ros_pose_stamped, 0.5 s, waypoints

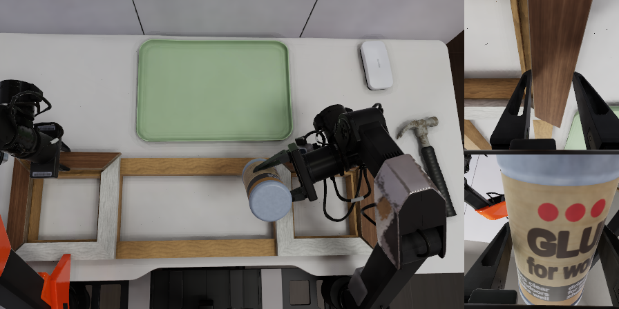R 238 -104 177, -32 92 -23, -81 -39 -43, 68. L 314 314 68, -1 -13 -99, 100 0 -1, 37. Camera 146 1 873, 21 -6 -98, -2 -100 6
right_pose: {position: {x: 0.2376, y: -0.1036, z: 0.1769}, orientation: {x: -0.726, y: 0.299, z: 0.409, w: 0.465}}
right_gripper: {position: 0.0685}
left_pose: {position: {x: 0.3142, y: 0.3139, z: 0.0680}, orientation: {x: 0.706, y: 0.705, z: -0.050, w: 0.046}}
left_gripper: {position: 0.0365}

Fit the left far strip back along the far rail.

right_pose: {position: {x: 0.2377, y: -0.1035, z: 0.1773}, orientation: {x: -0.726, y: 0.300, z: 0.411, w: 0.463}}
right_gripper: {position: 0.0472}
left_pose: {position: {x: 0.3138, y: 0.3175, z: 0.0591}, orientation: {x: 0.703, y: 0.708, z: -0.049, w: 0.048}}
left_gripper: {position: 0.0143}
